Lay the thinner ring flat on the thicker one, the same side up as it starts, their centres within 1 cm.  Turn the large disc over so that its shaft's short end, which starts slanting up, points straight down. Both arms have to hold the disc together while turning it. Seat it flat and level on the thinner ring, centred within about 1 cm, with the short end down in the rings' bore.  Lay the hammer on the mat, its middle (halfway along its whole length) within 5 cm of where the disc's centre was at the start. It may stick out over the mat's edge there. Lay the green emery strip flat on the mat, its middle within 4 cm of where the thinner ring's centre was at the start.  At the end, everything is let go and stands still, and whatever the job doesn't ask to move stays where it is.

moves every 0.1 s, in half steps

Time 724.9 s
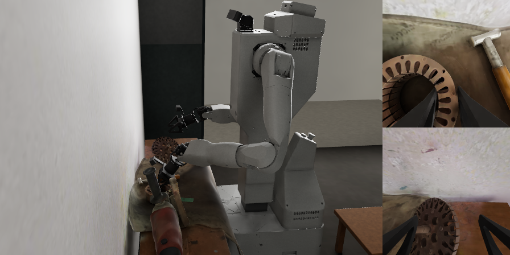C520 R467688759408538489488501599089e625675769 L459723654442581501504501600040e576658589

L502502500498500500521
hold
hold
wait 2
L502480498
L504458498
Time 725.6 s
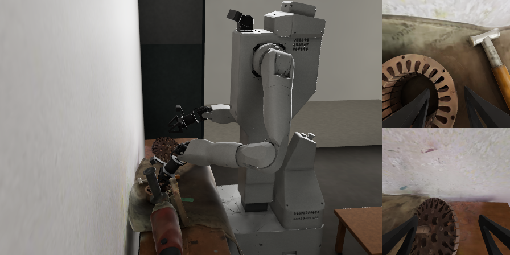C520 R467688759408538489488501599089e625675769 L459721654442582501504502600052e576657588

L531452487502508502500
L554458467500512504500
L590484443495518506500
L611504435495520506500
L615512435495522506500e588410420
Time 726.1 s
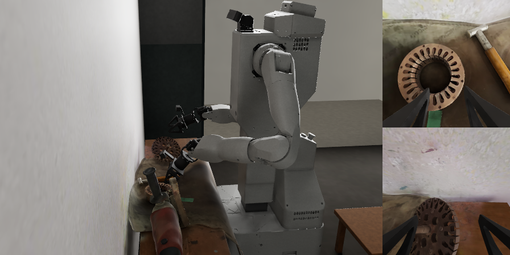C520 R467688759408538489488501599089e625675769 L472712647438578508515502599052e586645575

L621518438496522504500e586404428
L614530445496520504500e572412441
L598532450496518504500e555420451
L566526460496510500500
L540518478498506498500
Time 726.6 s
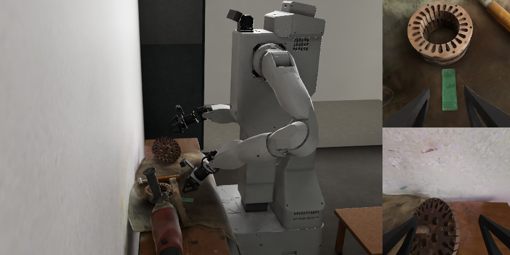C520 R467688759408538489488501599089e625675769 L492718636437576514528506596052e599629564

L516506498
L508502499
L504500498
L504500500
L504502500
